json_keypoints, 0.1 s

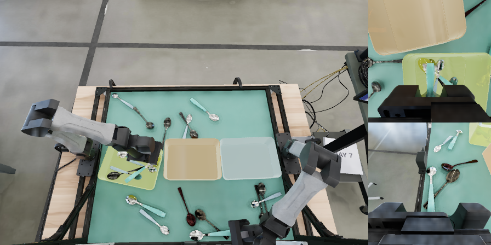R -335 -174 16, -5 67 -74, 100 7 -1, 46. L -20 233 55, -5 -22 -97, -97 22 0, 11. Camera -297 19 1019, 42 0 -91, -1 -100 -1
{"right": {"points": [-328.7, -253.6, 104.8, -367.9, -176.0, 15.9, -302.5, -171.2, 15.5]}, "left": {"points": [-14.5, 260.4, 171.5, -35.7, 236.9, 54.6, -5.0, 229.9, 54.7]}}

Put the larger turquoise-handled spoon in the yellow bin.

{"right": {"points": [-328.8, -253.6, 105.0, -367.7, -175.9, 16.1, -303.0, -171.1, 15.6]}, "left": {"points": [-15.0, 266.6, 161.0, -30.2, 246.4, 43.2, -10.6, 242.1, 43.2]}}
